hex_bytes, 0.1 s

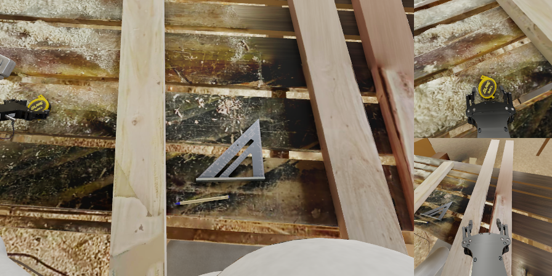R 501 578 208, -29 59 76, 94 3 33, 71. L -490 810 393, 23 83 51, 91 0 -41, 71. Camera 845, 0 94 35, 100 0 0

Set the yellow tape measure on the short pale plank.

8008008008008008000007F980783B800800800000
